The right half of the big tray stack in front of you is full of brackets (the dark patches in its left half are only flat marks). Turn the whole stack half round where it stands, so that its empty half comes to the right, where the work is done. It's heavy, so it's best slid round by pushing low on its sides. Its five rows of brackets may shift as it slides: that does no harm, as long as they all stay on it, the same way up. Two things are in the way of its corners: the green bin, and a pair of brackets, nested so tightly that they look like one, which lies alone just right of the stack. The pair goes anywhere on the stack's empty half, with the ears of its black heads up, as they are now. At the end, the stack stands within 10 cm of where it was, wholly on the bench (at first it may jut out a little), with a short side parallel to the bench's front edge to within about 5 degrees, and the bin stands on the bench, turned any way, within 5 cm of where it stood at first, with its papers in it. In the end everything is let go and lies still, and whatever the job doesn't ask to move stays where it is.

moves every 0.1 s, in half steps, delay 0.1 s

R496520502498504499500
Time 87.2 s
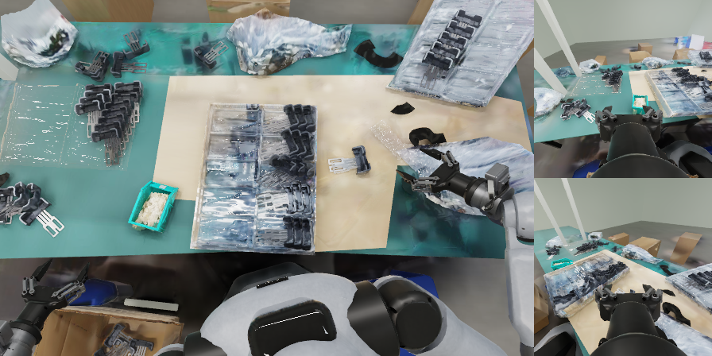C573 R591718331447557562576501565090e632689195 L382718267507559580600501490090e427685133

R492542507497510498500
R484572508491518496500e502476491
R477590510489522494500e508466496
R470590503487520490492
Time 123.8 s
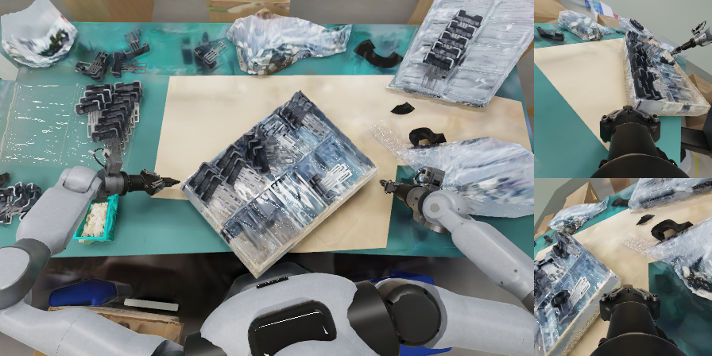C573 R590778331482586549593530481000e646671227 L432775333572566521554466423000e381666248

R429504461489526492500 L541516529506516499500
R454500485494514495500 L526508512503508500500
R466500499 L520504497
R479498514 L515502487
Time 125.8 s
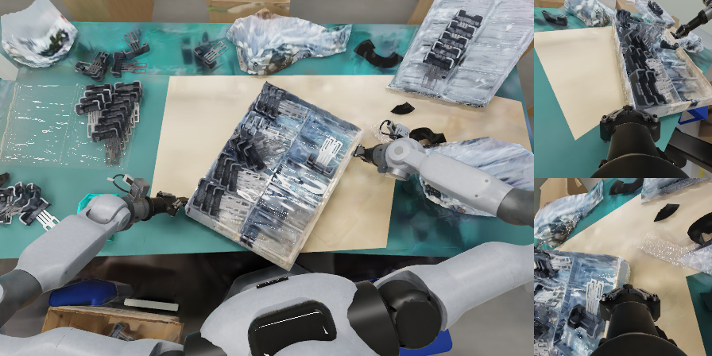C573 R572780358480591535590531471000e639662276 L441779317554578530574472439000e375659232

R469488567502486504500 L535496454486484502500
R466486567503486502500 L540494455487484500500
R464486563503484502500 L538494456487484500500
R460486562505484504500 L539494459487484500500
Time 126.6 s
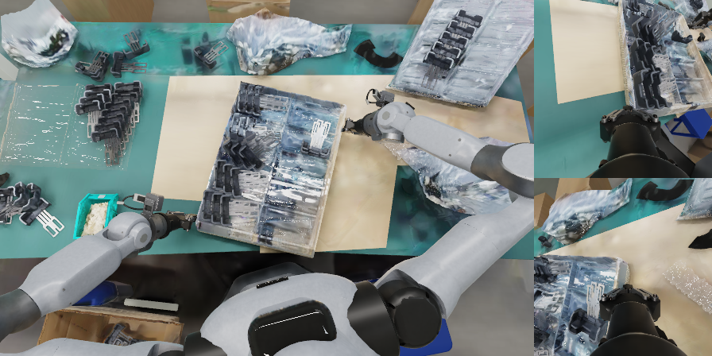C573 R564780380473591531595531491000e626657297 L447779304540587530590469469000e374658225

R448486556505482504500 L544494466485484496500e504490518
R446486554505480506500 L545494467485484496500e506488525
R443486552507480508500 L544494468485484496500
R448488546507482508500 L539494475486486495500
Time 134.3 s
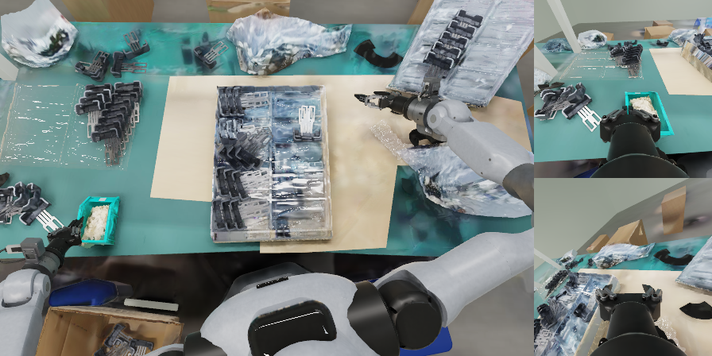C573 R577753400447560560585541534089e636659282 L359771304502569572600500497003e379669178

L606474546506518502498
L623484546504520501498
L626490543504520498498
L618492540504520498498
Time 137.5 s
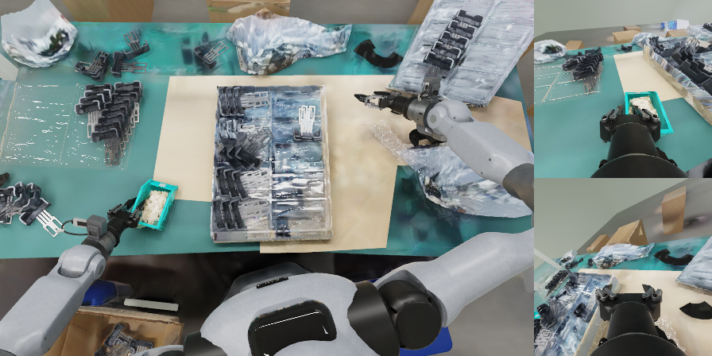C573 R577753400447560560585541534089e636659282 L400774318519567572596500474027e374664197

hold
hold
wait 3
L497480490504500501500
L495458481507500500500
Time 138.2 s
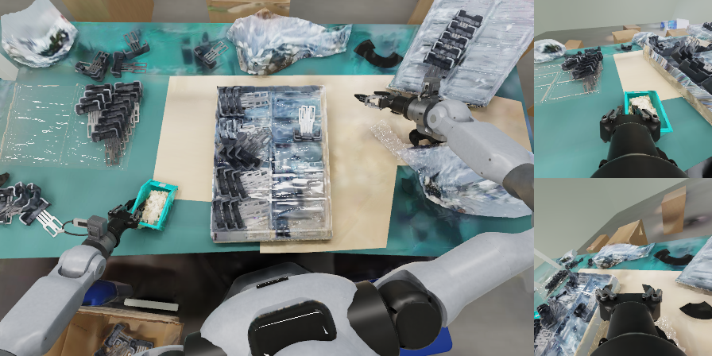C573 R577753400447560560585541534089e636659282 L400774317520567572596500473027e374664194

L487434475512498497500
L482418474517500498500
L480438480513498500506
L485456493508498499506
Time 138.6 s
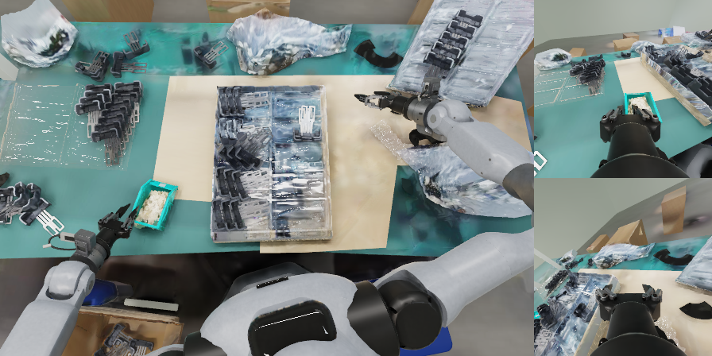C573 R577753400447560560585541534089e636659282 L398764310520562576596501473028e380669176

L484460491508500499519
L475456483510500500516
L467454477510498500529
L463454476510498500521
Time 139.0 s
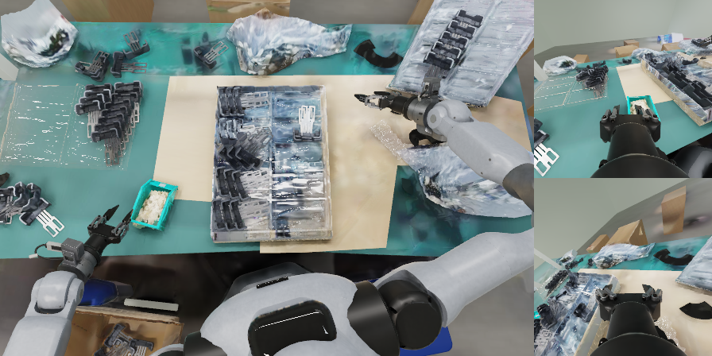C573 R577753400447560560585541534089e636659282 L394755306521557580596502473053e386673165

L463458476510498500530
L461460478509498502520
L469470481507500500519
L477478487506500499510
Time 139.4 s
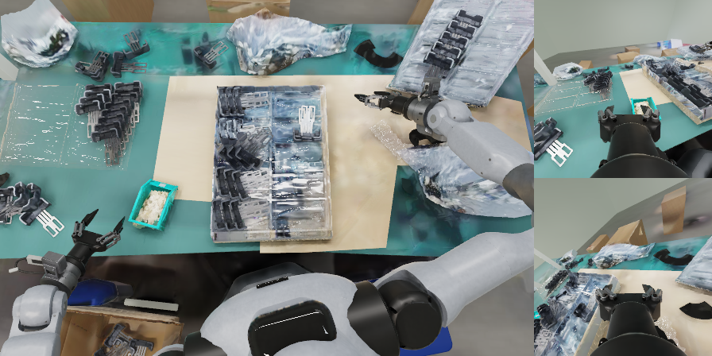C573 R577753400447560560585541534089e636659282 L388747301521552583596504473084e391675157

L485490493502498501505
L493494500
L498496503
L496496502
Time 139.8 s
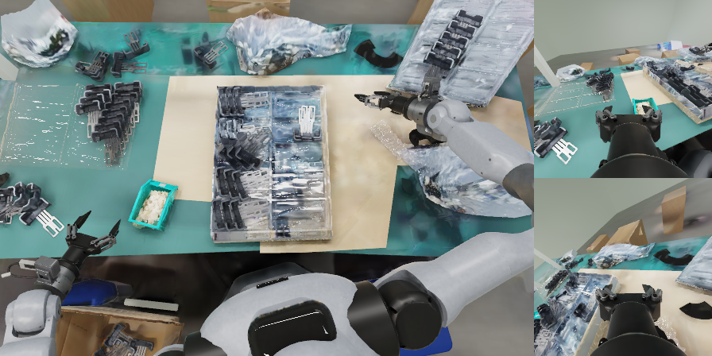C573 R577753400447560560585541534089e636659282 L386747300520552583596504474089e393675156

L496496502
L497496500
hold
hold
hold
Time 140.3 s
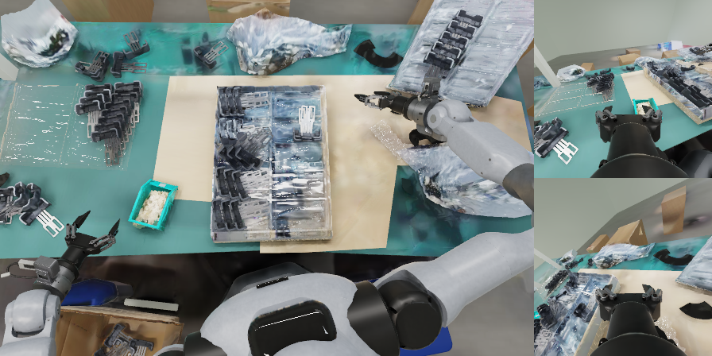C573 R577753400447560560585541534089e636659282 L386746300520551583597504474089e393675156

hold
hold
hold
hold
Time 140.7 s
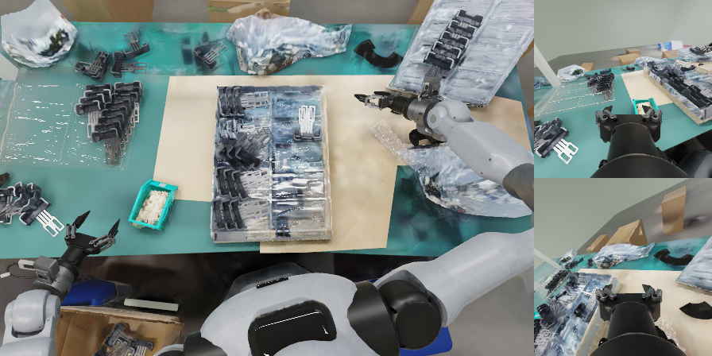C573 R577753400447560560585541534089e636659282 L386746300520551583597504474089e393675156

hold
hold
hold
hold
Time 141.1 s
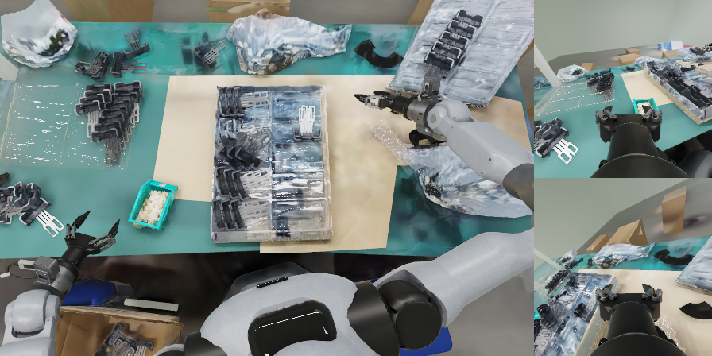C573 R577753400447560560585541534089e636659282 L386746300520551583597504474089e393675156

hold
hold
hold
hold
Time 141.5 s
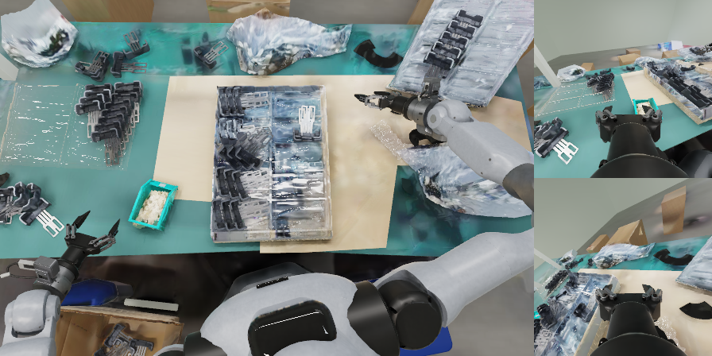C573 R577753400447560560585541534089e636659282 L386746300520551583597504474089e393675156

done
